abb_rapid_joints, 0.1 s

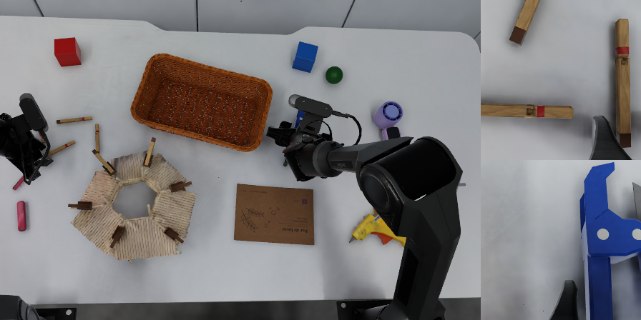R joints 26 121 -52 83 -30 -46, 410 -210 34, 60 -22 -77, -32 -95 1, 64. L joints 20 123 -67 -37 40 109, 363 365 20, 15 -29 -94, -85 -53 3, 32. Camera 3 7 862, 38 -8 -92, -2 -100 7
T_ROB_R: MoveAbsJ [25.6,120.8,-52.0,82.8,-30.0,-45.7], vmax, fine, tool0;
T_ROB_R: g_MoveTo 64.0;
T_ROB_L: MoveAbsJ [19.8,123.5,-66.6,-36.6,39.6,109.1], vmax, fine, tool0;
T_ROB_L: g_MoveTo 32.2;

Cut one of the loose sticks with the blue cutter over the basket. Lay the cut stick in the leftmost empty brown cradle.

T_ROB_R: MoveAbsJ [24.6,122.6,-52.8,79.2,-28.8,-42.0], vmax, fine, tool0;
T_ROB_R: g_MoveTo 63.5;
T_ROB_L: MoveAbsJ [19.2,124.4,-66.5,-37.7,37.7,110.2], vmax, fine, tool0;
T_ROB_L: g_MoveTo 31.9;
